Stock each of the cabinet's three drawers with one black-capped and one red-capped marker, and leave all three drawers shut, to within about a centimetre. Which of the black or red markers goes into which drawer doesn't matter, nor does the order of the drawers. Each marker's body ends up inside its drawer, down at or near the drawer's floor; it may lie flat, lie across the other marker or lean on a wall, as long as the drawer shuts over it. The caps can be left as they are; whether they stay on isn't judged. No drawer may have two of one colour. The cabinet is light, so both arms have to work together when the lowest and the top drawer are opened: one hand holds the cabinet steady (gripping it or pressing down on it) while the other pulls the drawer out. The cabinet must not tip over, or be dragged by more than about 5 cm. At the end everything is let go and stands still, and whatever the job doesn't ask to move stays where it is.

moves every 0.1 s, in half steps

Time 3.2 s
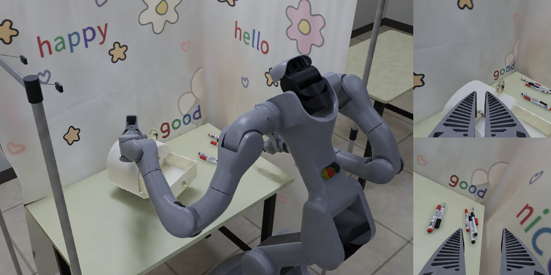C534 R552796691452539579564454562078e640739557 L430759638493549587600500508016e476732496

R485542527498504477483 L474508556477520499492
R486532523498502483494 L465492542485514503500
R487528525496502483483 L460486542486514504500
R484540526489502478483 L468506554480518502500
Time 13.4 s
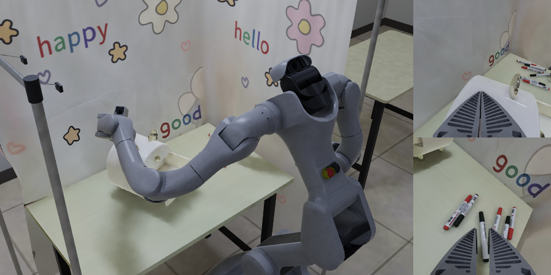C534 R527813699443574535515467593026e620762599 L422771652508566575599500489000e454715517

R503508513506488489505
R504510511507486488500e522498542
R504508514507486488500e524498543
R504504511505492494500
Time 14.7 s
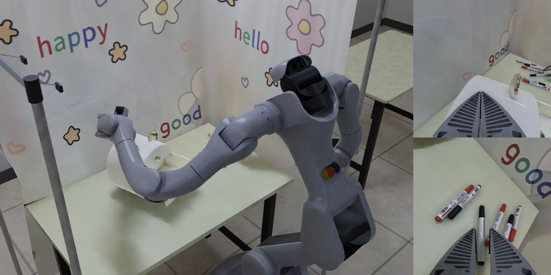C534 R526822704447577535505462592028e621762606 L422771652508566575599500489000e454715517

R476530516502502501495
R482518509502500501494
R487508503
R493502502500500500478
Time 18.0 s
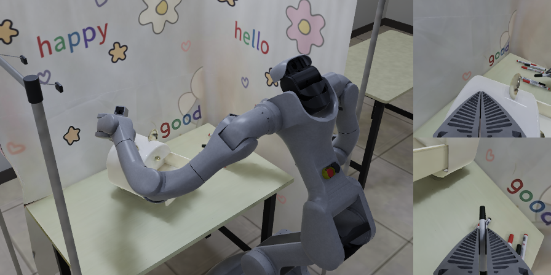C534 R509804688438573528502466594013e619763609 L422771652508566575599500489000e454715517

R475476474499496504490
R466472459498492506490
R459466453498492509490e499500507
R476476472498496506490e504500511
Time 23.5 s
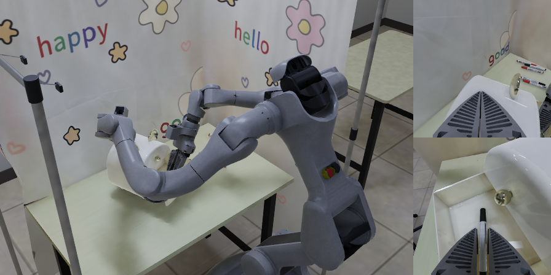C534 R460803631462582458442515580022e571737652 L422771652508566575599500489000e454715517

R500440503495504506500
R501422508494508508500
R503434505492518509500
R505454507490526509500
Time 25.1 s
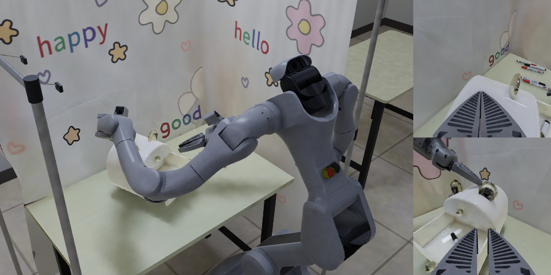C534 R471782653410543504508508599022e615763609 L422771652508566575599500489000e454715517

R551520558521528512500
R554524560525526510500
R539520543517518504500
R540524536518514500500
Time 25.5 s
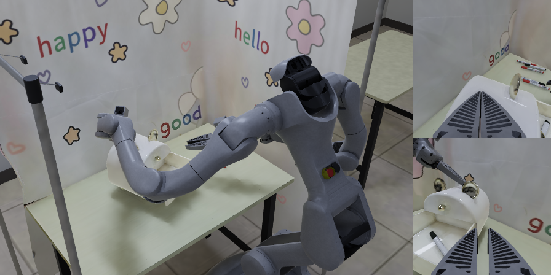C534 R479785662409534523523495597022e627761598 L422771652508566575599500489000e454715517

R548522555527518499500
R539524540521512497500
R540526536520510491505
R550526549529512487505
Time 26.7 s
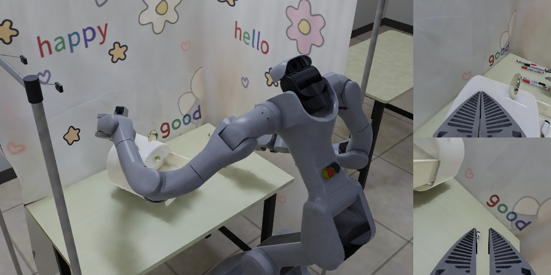C534 R504801686432545558530444577026e634759598 L422771652508566575599500489000e454715517

R532512540500514484500
R543526549492518478500
R532516540494514485500
R531510544488516490500
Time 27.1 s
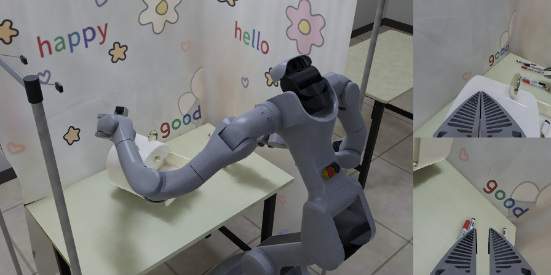C534 R510806692444556561530445578026e629761602 L422771652508566575599500489000e454715517

R542522550478520489500
R529510543485514493500
R525510539481512497500
R536522548472516500500e454506527
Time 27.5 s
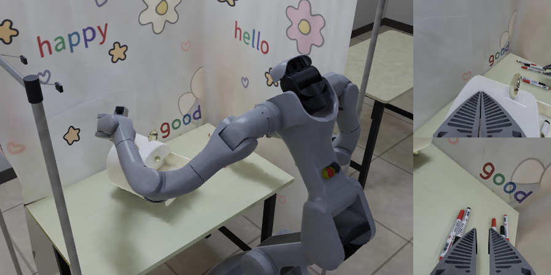C534 R516810700452567556536457583026e621762608 L422771652508566575599500489000e454715517

R526510540482512500500e463504513
R522508534483510502500
R528512539479512503500
R525512536481512505500
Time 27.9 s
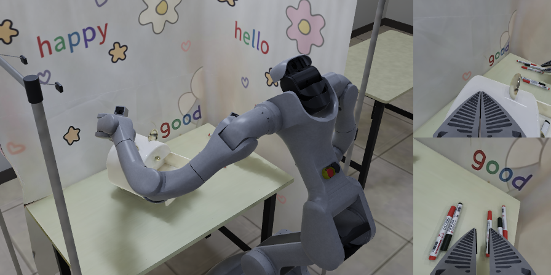C534 R520813706454574549542470585026e615763613 L422771652508566575599500489000e454715517

R515506523487508503500
R513506519490506502500
R515506520489506504500
R516506518489506504500
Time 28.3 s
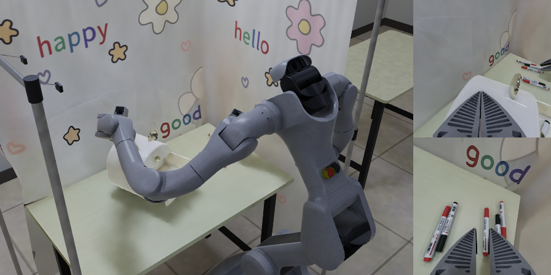C534 R522814710453576544546478586026e613762616 L422771652508566575599500489000e454715517

R513504516492506504500e482500500
R513506513493504502500e481500497
R510504516494504501500
R512500520496504502500
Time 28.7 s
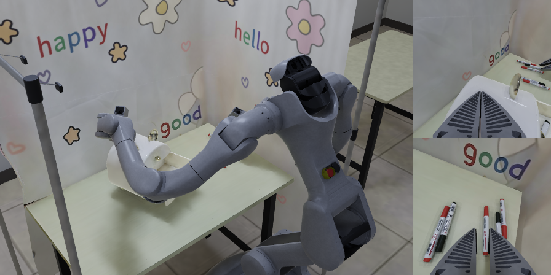C534 R523815711452578541548484586026e610762617 L422771652508566575599500489000e454715517

R515500520496506502500
R509502510494504501500
R505500507
R509500508e493500496
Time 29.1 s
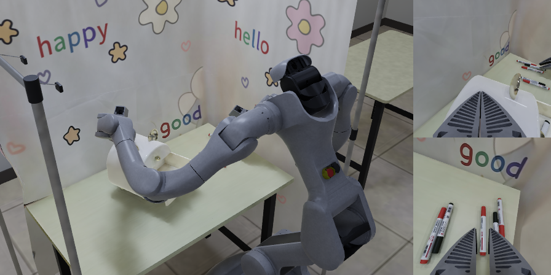C534 R523815713452579539549487586026e609762618 L422771652508566575599500489000e454715517

R509502505e494502492
R508500506
R511500509
R509500508
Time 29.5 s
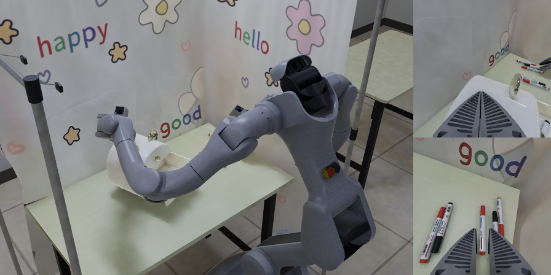C534 R523815713452579539550487586026e608762618 L422771652508566575599500489000e454715517

R505500504
hold
hold
hold
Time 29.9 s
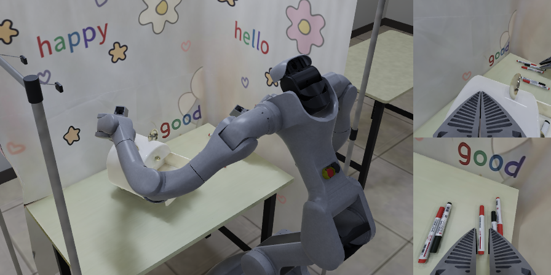C534 R524815713453579540550487586026e608762618 L422771652508566575599500489000e454715517

hold
hold
R495510503
R491520508
R479532519
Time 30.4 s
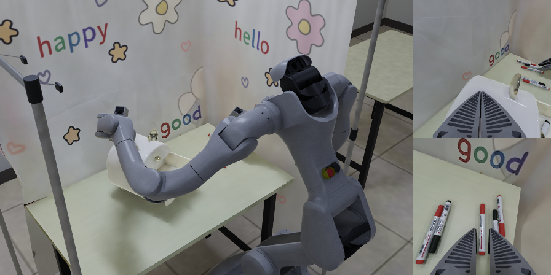C534 R523819714453579539550487586026e606762617 L422771652508566575599500489000e454715517

R470540527502502501500
R471534523e458498491
R472524515e464498493
R478514508500500503495
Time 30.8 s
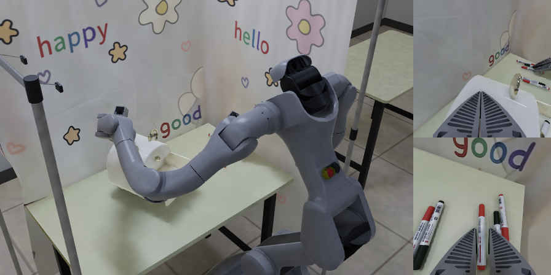C534 R519826718453579539551487585025e600762616 L422771652508566575599500489000e454715517

R488504508502500501495
R494498508503500500477
R495496506503500500480
R496494505502500501488
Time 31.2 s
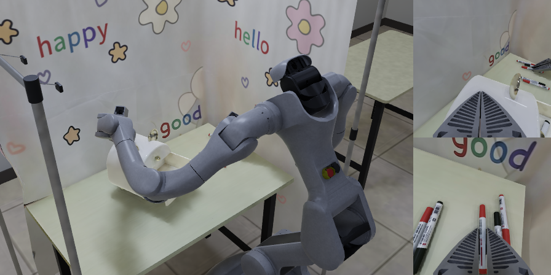C534 R518827718453579540551487585013e599762616 L422771652508566575599500489000e454715517

R495496503500500500488
R495496503500500500488
R496484502503500503490
R498476499503498505490
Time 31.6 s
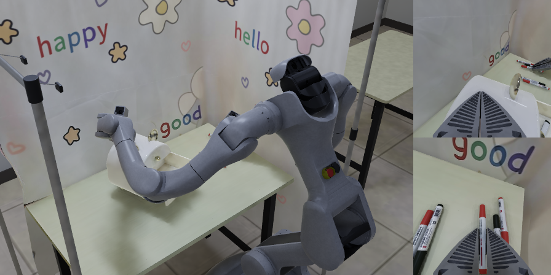C534 R518825719452578541551487585013e599762616 L422771652508566575599500489000e454715517

R500456500505498509490
R500440500505498512490
R497450495504498511490
R497466495504498508490e504502483
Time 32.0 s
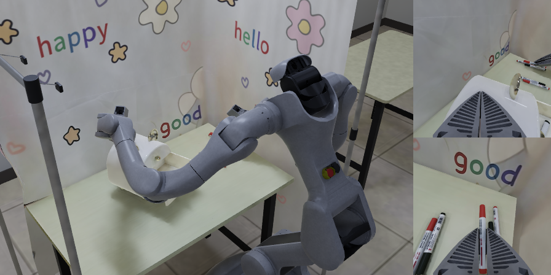C534 R518815719447573544551486585013e602763614 L422771652508566575599500489000e454715517

R495484493e497500487
R497494495
R498498499
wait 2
R492494488500496503490
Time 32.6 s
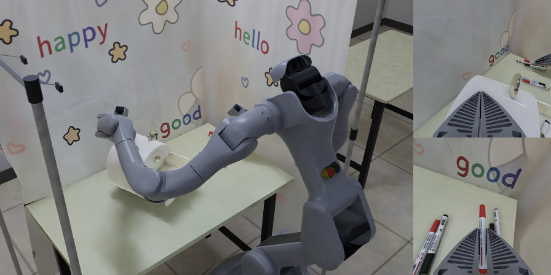C534 R517814718446572543551487585013e602763612 L422771652508566575599500489000e454715517

R485488477500494503490
R475480458501490506490
R466474443501488508490
R468478445502488507490
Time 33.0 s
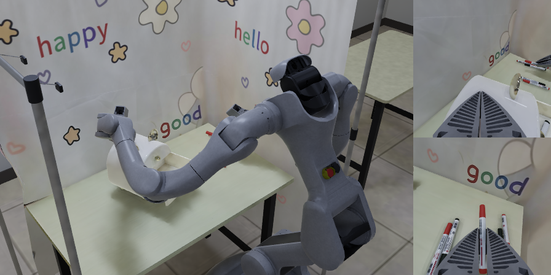C534 R513809711440569541546487588013e605763609 L422771652508566575599500489000e454715517

R465478439501486508490
R461476434501486508490
R460474430498486509490
R473484451498490506490
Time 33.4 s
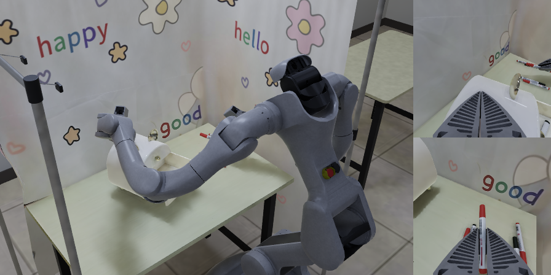C534 R507804701434566537539488591013e607763604 L422771652508566575599500489000e454715517

R474482453499490507490e504498477
R466476438499486507490e506498474
R465474432501484508490
R478482458501490506490
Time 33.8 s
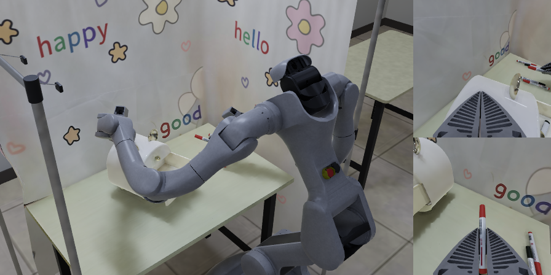C534 R501800691428562531532490594013e609763600 L422771652508566575599500489000e454715517

R477482452499488504490
R469474440499484504490
R467472433501484506490
R480484455499490504490
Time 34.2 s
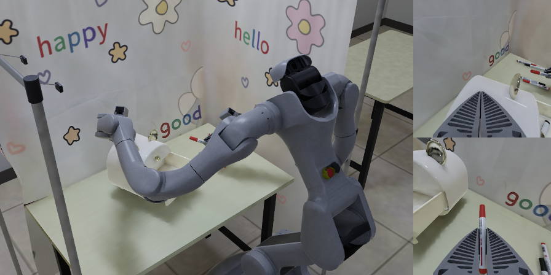C534 R496795681424560525524490597013e611763599 L422771652508566575599500489000e454715517

R479484454499488504490
R469474440499482504490
R465468429499480504490
R476476457499486504490
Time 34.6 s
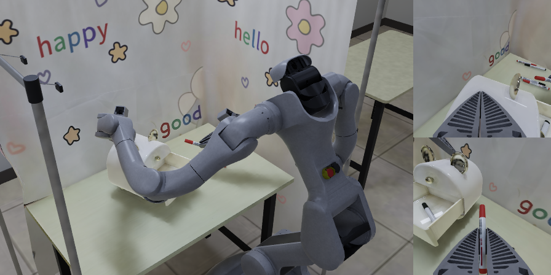C534 R491791671420558517514490599013e612763599 L422771652508566575599500489000e454715517

R478478458499486504490
R469472443500482503490
R463464432500478503490
R478476464499486502490
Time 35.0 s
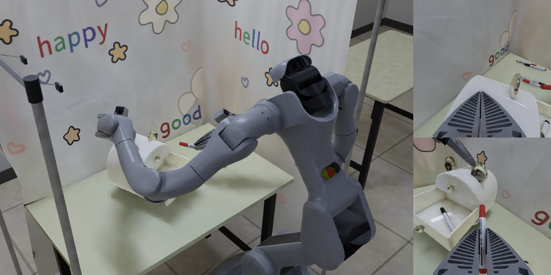C534 R486786661418557507502490600013e612763602 L422771652508566575599500489000e454715517

R477480465499486502490
R469476443497480500490
R464472434498476499490
R477480462498484499490
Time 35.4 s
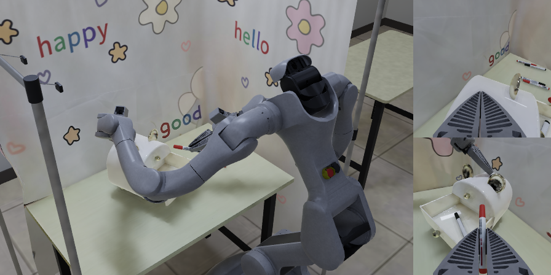C534 R481782651418557496490491599013e609763608 L422771652508566575599500489000e454715517

R474484465497484497490
R465486445497476495490
R463484448498476493490
R460494454496476489490
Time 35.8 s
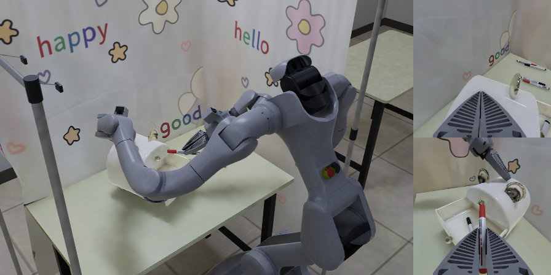C534 R474780641422560483474494596013e603762618 L422771652508566575599500489000e454715517

R454504452496472483490e437472598
R468500473499482489490e459476580
R470516498500488484490
R463544482495484475490
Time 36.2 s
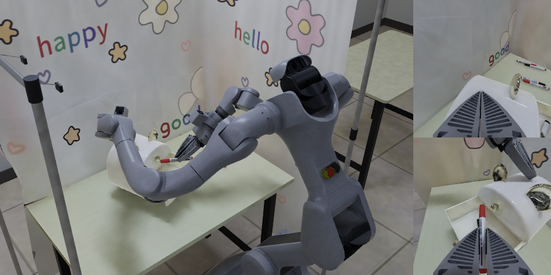C534 R467784634433568470460501592013e592757632 L422771652508566575599500489000e454715517

R471524491496488483490
R476522501496494486490e459468546
R482540493494494482490e460466545
R481540513498496483490
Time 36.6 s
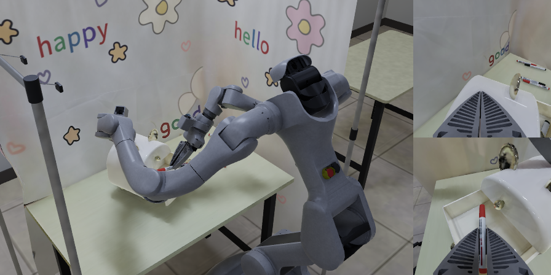C534 R463792633444575464455509589013e582751640 L422771652508566575599500489000e454715517

R484526507497496487490
R488518498496496492490
R493518496498498493490
R495518493e492486519
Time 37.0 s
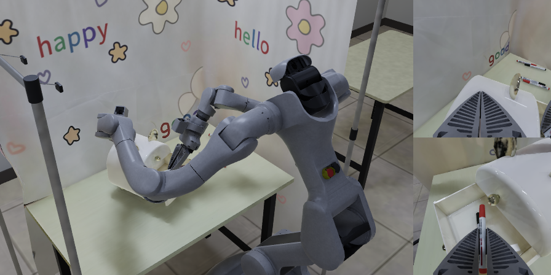C534 R461797633449578463455513588013e577748642 L422771652508566575599500489000e454715517

R495512493498498496490e495486522
R497510510
R496510505
R498510496498498499490
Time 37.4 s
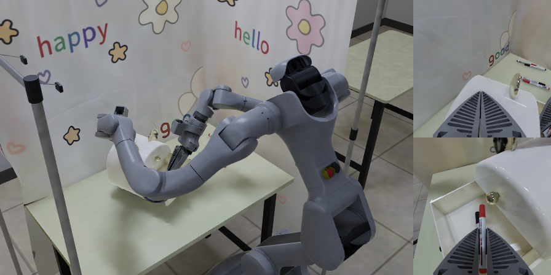C534 R460799634451579463455513588013e577746645 L422771652508566575599500489000e454715517

R499510494
R499510494e498492512
R501506493e500492513
R501502506501500498514
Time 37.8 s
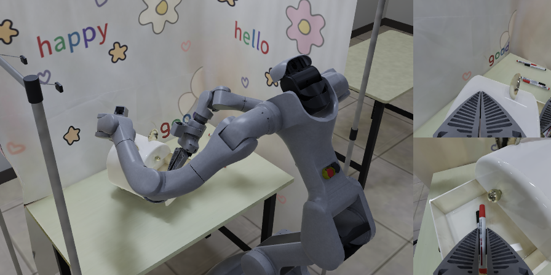C534 R460801633451579462454514588014e577746646 L422771652508566575599500489000e454715517

R500500500498500499511
R500500497498500499509
hold
hold
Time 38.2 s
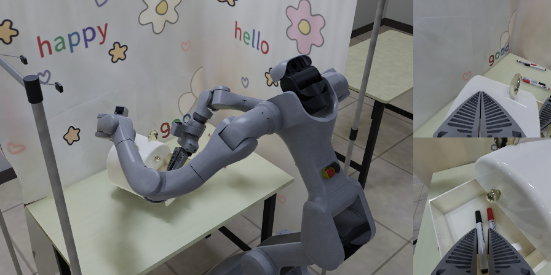C534 R460801633451579462454514588022e576745646 L422771652508566575599500489000e454715517

hold
hold
hold
hold
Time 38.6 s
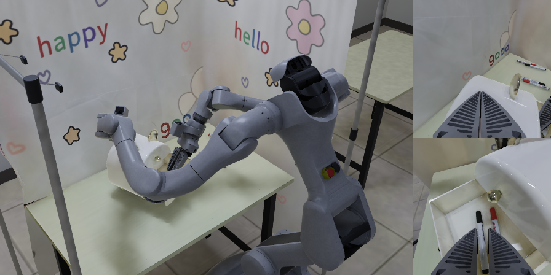C534 R460801633452579462454514588022e576745646 L422771652508566575599500489000e454715517

hold
hold
hold
R500484500499500502500
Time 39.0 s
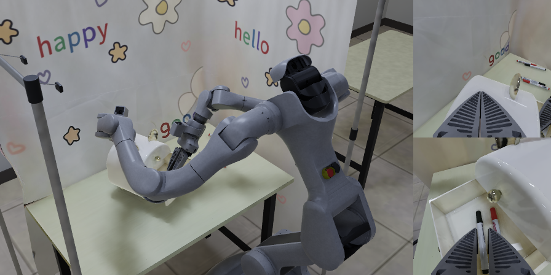C534 R460801633452579462454515588022e577745646 L422771652508566575599500489000e454715517

R500468500497500503500
R499444502498504512500
R500430500497506519500
R510450488498510524500
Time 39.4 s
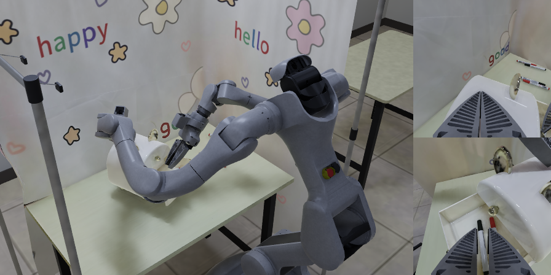C534 R459789633442573463456511589022e581748645 L422771652508566575599500489000e454715517

R517470483503514528500
R531486466505518528500
R539490460511522527500
R548494446514526524508
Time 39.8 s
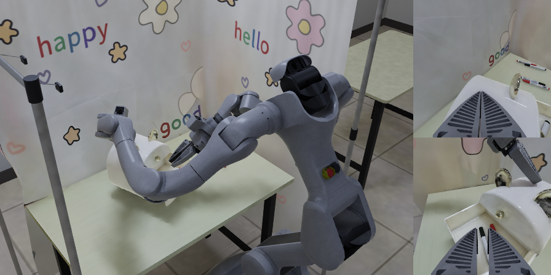C534 R464783628424561477468496595024e599759628 L422771652508566575599500489000e454715517

R553496443513528522508
R560510438510530516509
R560518441510534513506
R538514461503520505500
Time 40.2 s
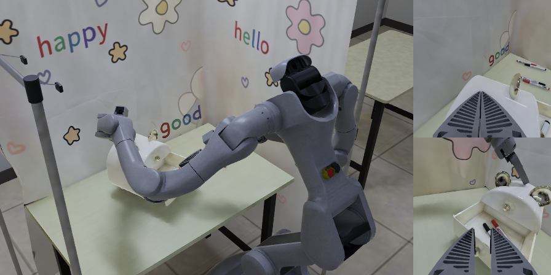C534 R474785617415553499490485598034e620762601 L422771652508566575599500489000e454715517

R534524468499520504507
R538532482502534507507
R540554471492536506507 L500502497
R533566483488536505500 L499506494
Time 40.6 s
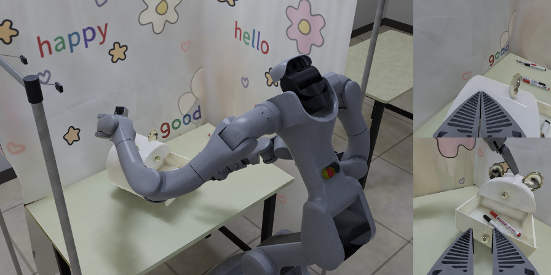C534 R480792614415549518513487598042e631756581 L422771652508566575599500489000e454715517

R518562497483534502500 L500506497
R506554502477532502500 L500504497
R486530517480526502500 L500504497
R475516518484518500500 L500504497
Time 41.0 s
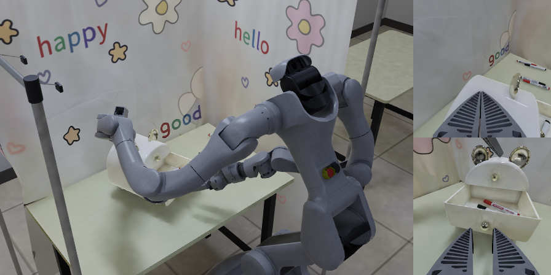C534 R480802615419552528532499595042e627751568 L422771652508566575599500489000e454715517

R458504532493510499500 L500504497
R443500544 L500504497
R460496532 L500504497
R459496531 L500504497
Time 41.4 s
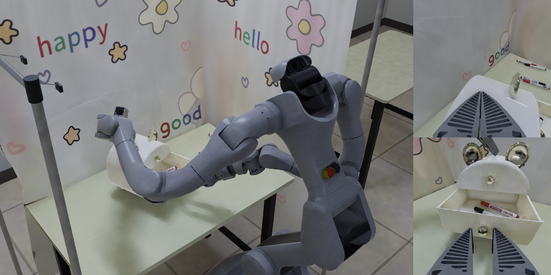C534 R471802621420553529535501594043e616753569 L422771652508566575599501489000e454715517

R449500536 L501504498
R448496537 L501504498
R444496539 L501504498
R439496543 L501504498
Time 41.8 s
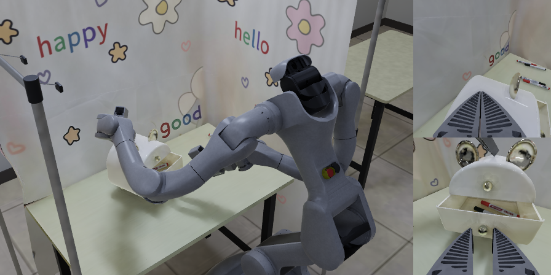C534 R460802627420553529535501594043e605755573 L422771652508566575599501489000e454715517

R448496537 L501504498
R453494534 L501504498
R455496533 L501504498
R467496524 L501504498
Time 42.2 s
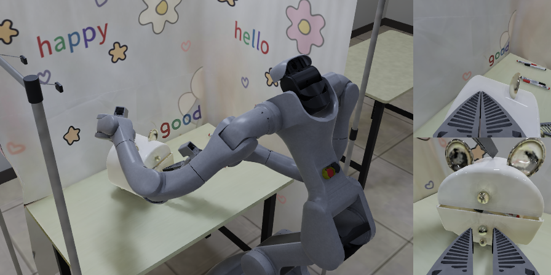C534 R451802633420553529535501594043e596756578 L422771652508566575599501489000e454715517

R482496516e487508525 L501504498
R499492504e505508519 L501504498
R512488502 L501504498
R520472491502502501500 L500500500
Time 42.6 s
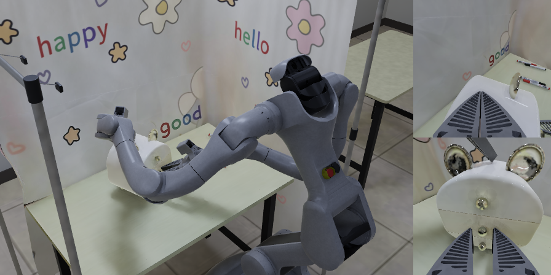C534 R451799633420552529535501594043e596757580 L422771652508566575599501489000e454715517

R530464483502506504500 L502496501
R530460489503512505500
R522462495505514507500 L503498503
R513462497505514507500 L503498503
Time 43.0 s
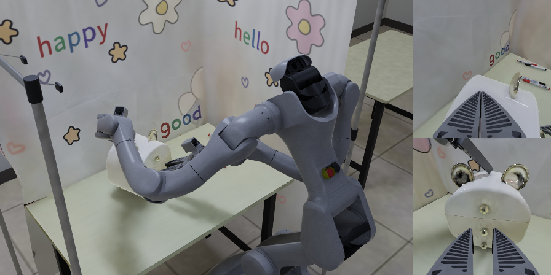C534 R455792630421549536542501591043e600755574 L421771651508566575599500489000e454715517

R509476502502508504500 L503498503
R505478504502508504500e510500498
R503476505505512507500e510500498
R500476503504510508500
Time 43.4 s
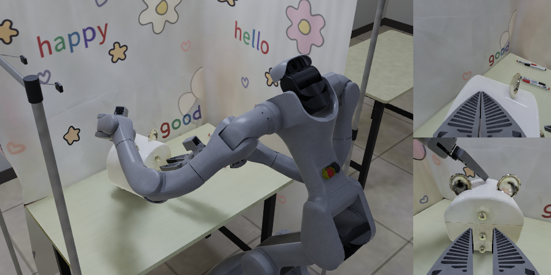C534 R456787631422545543548500588043e601754571 L422771652508566575599500489000e454715517

R502486501502506504500
R503490497500506503500
R501488498502506504500
R502488501502506504500e505502504
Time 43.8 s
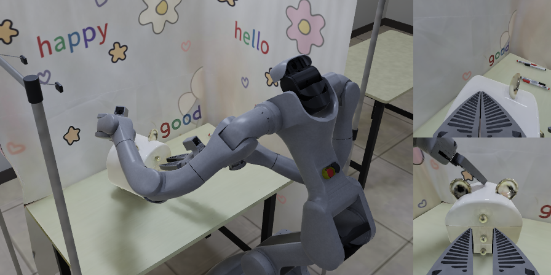C534 R456785630422543546551501586043e601753570 L422771652508566575599500489000e454715517

R503488505503506503500e503504505
R500488503
R500492503
R499494504
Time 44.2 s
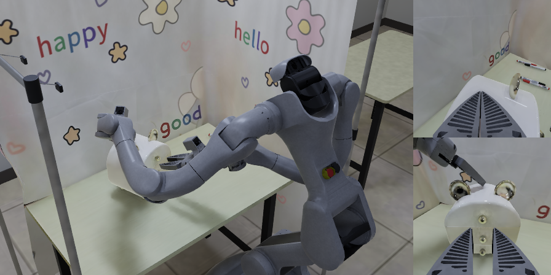C534 R456784630423543547553501585043e602754570 L422771652508566575599500489000e454715517

R499494504
R501494506
R501494506
R499494504
R500496503
R500496503
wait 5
R492500506 L498504499
R483500512 L498506496
R469502518 L500506497
